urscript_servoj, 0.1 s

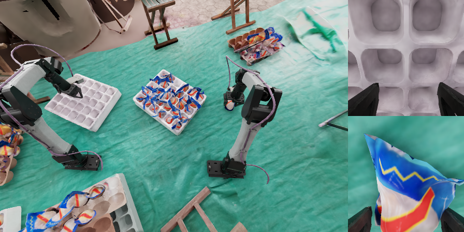R joints -10 133 103 -70 1 -6, 392 -472 26, -17 1 -98, -7 -100 0, 65. L joints 17 119 100 -71 0 37, 382 511 109, 0 0 -100, -35 -94 0, 58. Camera -20 -137 788, 38 4 -92, 5 -100 -2
servoj([-0.1755, 2.3191, 1.7896, -1.2169, 0.0217, -0.1053]) # right
rq_move(69) # right
servoj([0.2882, 2.0754, 1.7446, -1.2434, 0.0064, 0.6443]) # left
rq_move(89) # left

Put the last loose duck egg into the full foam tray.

rq_move(101) # right
